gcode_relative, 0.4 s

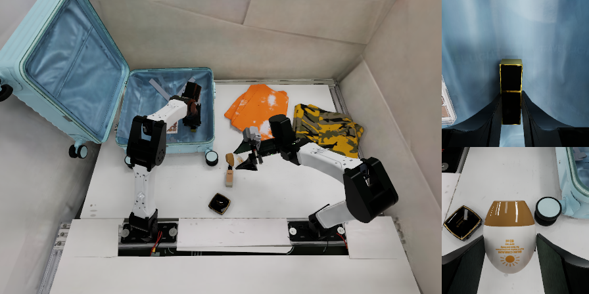R 228 -21 143, -9 95 -30, 100 9 -1, 61. L 474 164 34, 48 -3 -88, -6 -100 1, 22. Camera -195 40 927, 52 0 -85, -1 -100 -1

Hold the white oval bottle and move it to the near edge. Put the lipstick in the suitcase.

T1 G91 G1 X0.0 Y0.0 Z0.0 A0.0 B0.0 C0.0 S47.4
T2 G91 G1 X-0.6 Y-2.7 Z3.4 A0.1 B-0.4 C-0.3 S41.0
